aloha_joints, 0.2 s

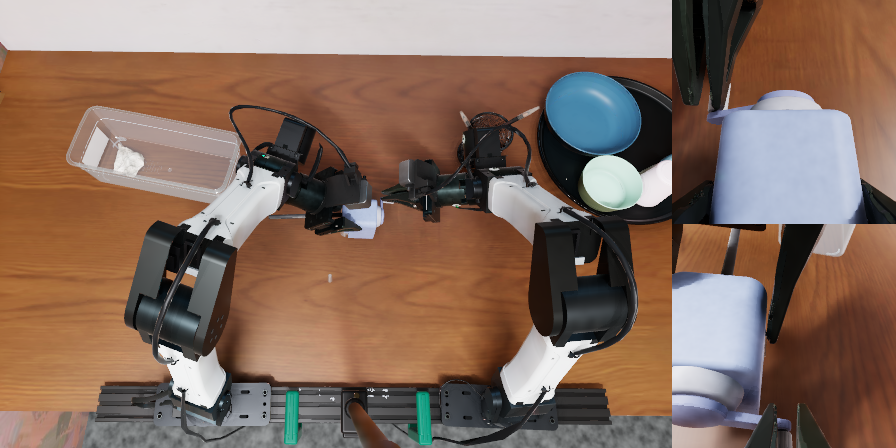R joints 7 112 64 -20 -63 -72, 366 -60 99, 8 90 -42, 99 -4 10, 7. L joints -20 110 71 -35 48 65, 330 3 102, -5 -76 -65, -100 5 2, 57. Camera 32 43 895, 33 0 -94, 1 -100 1
[-0.347, 1.921, 1.242, -0.609, 0.836, 1.128, 0.61, 0.126, 1.950, 1.113, -0.348, -1.096, -1.251, 0.08]

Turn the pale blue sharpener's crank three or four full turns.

[-0.347, 1.921, 1.242, -0.609, 0.836, 1.128, 0.17, 0.112, 1.961, 1.147, -0.350, -1.104, -1.242, 0.07]
